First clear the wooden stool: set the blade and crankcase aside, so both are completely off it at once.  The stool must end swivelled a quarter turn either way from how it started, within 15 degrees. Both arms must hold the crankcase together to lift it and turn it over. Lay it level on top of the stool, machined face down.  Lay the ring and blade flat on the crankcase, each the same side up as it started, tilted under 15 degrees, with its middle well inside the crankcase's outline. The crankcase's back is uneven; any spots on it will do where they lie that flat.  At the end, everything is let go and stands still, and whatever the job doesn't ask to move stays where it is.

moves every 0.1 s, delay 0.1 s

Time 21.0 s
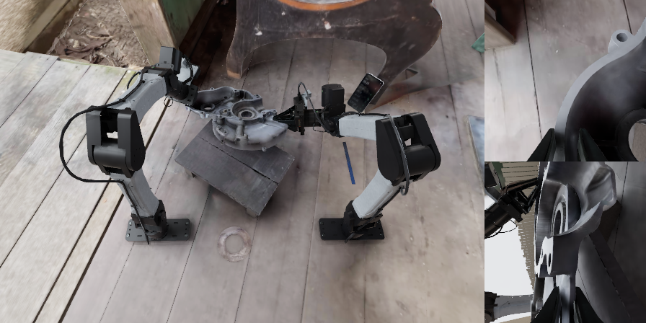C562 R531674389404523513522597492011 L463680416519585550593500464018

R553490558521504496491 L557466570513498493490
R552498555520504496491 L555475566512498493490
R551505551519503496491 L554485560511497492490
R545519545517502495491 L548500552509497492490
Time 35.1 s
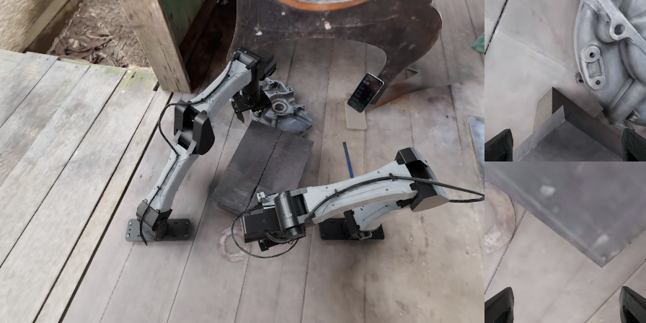C562 R528689293500600504594499534077 L517687398509600501593491536077

R500492506504500502500 L502488496500503497500
R498492505504500503500 L502489497501502497500
R497492504503499504500 L502490498501502497500
R497493503502499504500 L501492498500502498500
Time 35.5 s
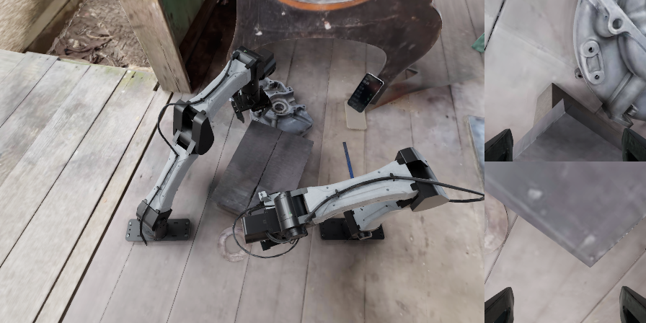C562 R530688294501600506594497534077 L517686397510600501593491535077

R498495502501499503500 L501491499
R498497501 L502492499
L501497499
hold
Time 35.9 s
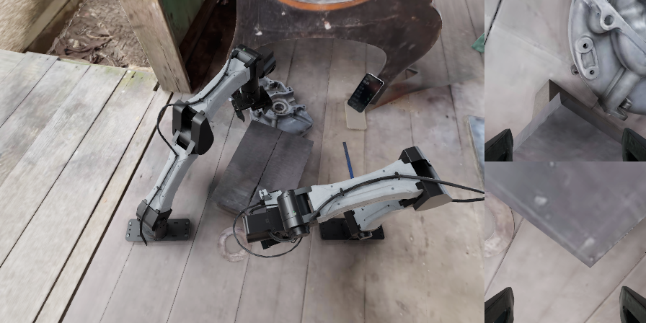C562 R529686295498600508594499534077 L517684397512599501593488534077

hold
hold
hold
hold
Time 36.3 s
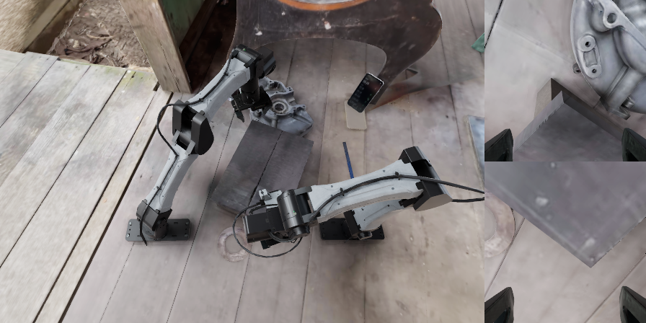C562 R529686295498600508594499534077 L517684397511599501594489534077

hold
hold
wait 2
R503501507498501498500 L496501504500498495500
R507500515497502496500 L492500508500497489500
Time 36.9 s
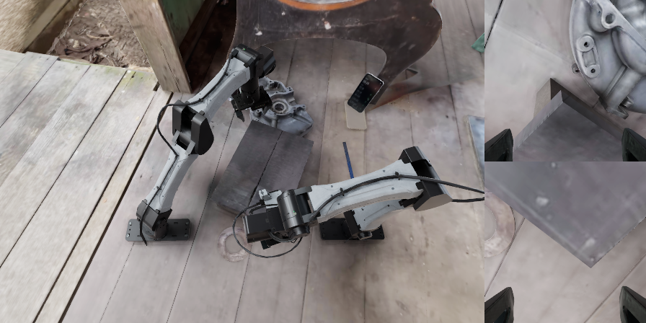C562 R529686295498600508594499535077 L517684397512599501594489534077

R517500534491503493460 L483497520502494476475
R527499550485505490460 L478488536508492462475
R537499563478505491478 L474483549515493451487
R543500564473502493500 L477480557522495445500
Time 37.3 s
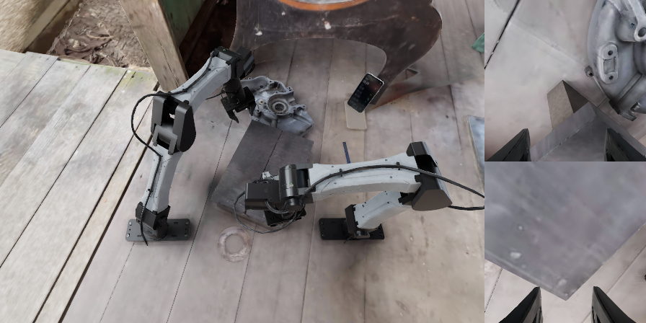C562 R532685309502600500597498525037 L507685399530595497586474543053

R543501562470500500500 L486487558528500445500
R541500558468499507500 L493493555532504448500
R535499558470499516500 L500505549534508454500
R529496560472500524500 L505512543535510459500
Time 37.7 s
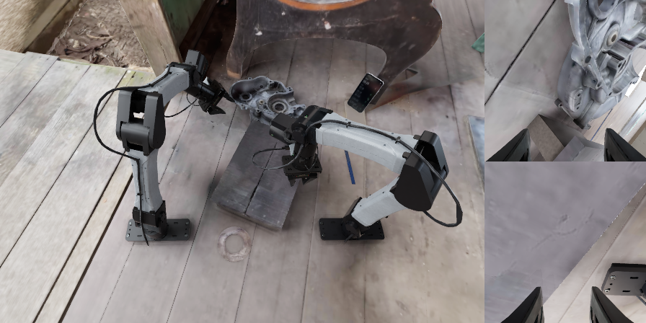C562 R548685336500597475600502509035 L494686414570570515558432545053

R525494561479502532500 L507522538534512465500
R523493562484505537500 L505536533531512470500
R521494561492509540500 L503532524525511476500
R518494563498513542500 L501520517522509481500
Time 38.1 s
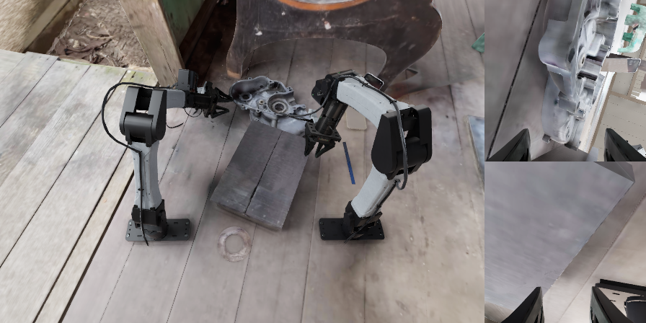C562 R560685361471587461595530494035 L495697423589539523534409523053

R511499561506516541500 L502501510518507487500
R506504562512519539500 L503492505514506491500
R500512561516520536500 L503493501510505495500
R497519566520521534500 L501498499506504496500
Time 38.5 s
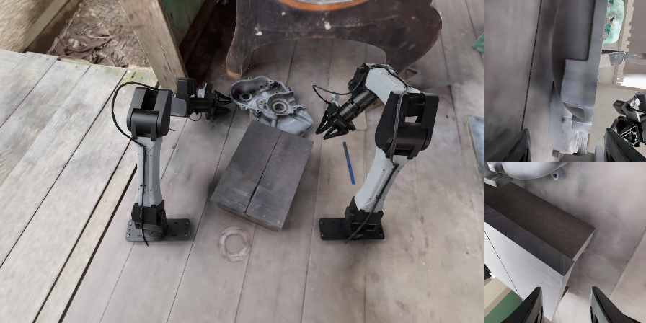C562 R570686381437574476577560480035 L495700427594526523524403510053

R497524569521521533500 L500501499504503497500
R499527569522520533500 L500502499504502498500
R500525567521517532500 L500504500503501498500
R503521564521515531500 L499504500
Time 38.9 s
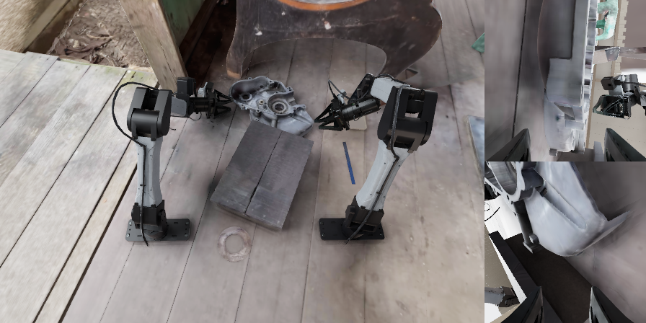C562 R572695400418557504555581481035 L495699426595523521522403506053

R502513551517511526500 L499504499
R501506539514508522500 L499502499
R499497524510505516500 L500502498
R499495513506503512500 L500503498
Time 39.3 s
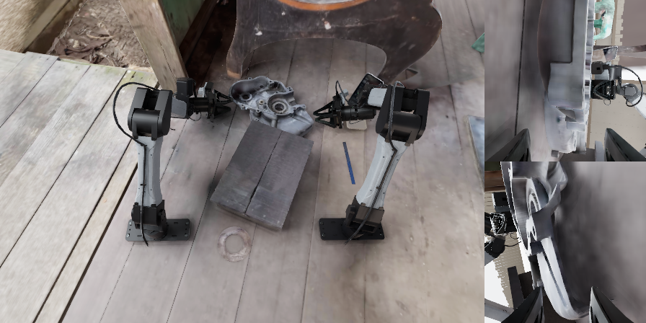C562 R573701414411539521538592490035 L495699427595521521521402504053

R499496505503502510500 L500502498
R499499501500501509500
R500500499499501508500
R500500498499501507500
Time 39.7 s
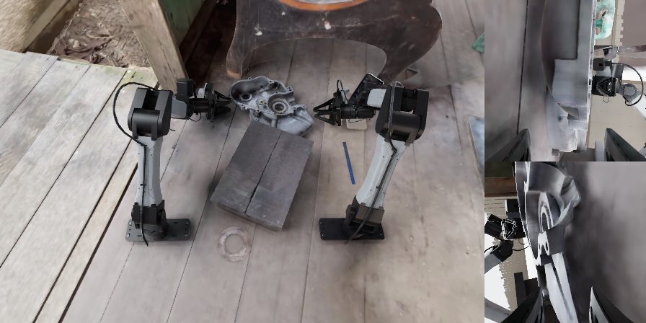C562 R573700417409535524535594494035 L495700426595521521521402505053

R500501498499500506500
R499502498499500504500
R499501499
hold
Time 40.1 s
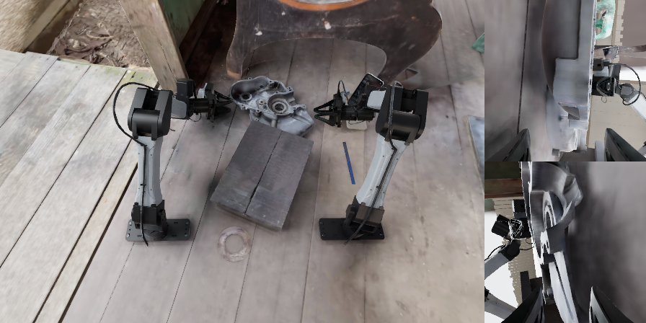C562 R573700416408530524530595493035 L495700426595521521521402505053

hold
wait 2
R498501500 L503500501
R496501500 L505500502500501501500
R492503501500499501500 L511499505500502501500
